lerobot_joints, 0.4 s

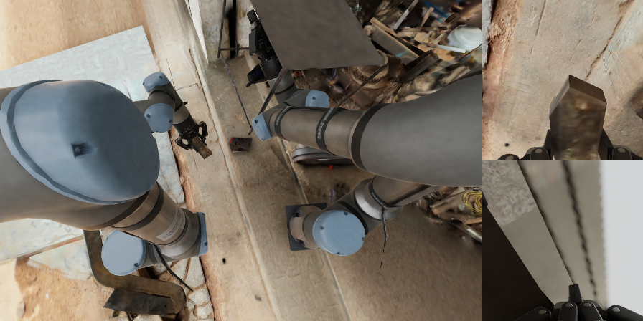R joints -64 -108 -128 -83 -100 26, 591 -82 641, 59 49 64, -76 61 23, 0. L joints -83 -108 -128 -60 77 -26, 349 126 269, -39 -28 -88, 58 -81 0, 44. Camera 81 -1 1054, 24 -5 -97, -7 -100 4
{"right_j1.pos": -63.5, "right_j2.pos": -108.5, "right_j3.pos": -127.9, "right_j4.pos": -82.7, "right_j5.pos": -100.2, "right_j6.pos": 25.7, "right_grip.pos": 0, "left_j1.pos": -83.0, "left_j2.pos": -108.1, "left_j3.pos": -127.9, "left_j4.pos": -59.9, "left_j5.pos": 76.5, "left_j6.pos": -26.1, "left_grip.pos": 51}

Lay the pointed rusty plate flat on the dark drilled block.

{"right_j1.pos": -63.6, "right_j2.pos": -108.5, "right_j3.pos": -127.7, "right_j4.pos": -82.3, "right_j5.pos": -100.0, "right_j6.pos": 25.8, "right_grip.pos": 0, "left_j1.pos": -88.9, "left_j2.pos": -113.6, "left_j3.pos": -128.0, "left_j4.pos": -46.7, "left_j5.pos": 71.6, "left_j6.pos": -45.1, "left_grip.pos": 5}
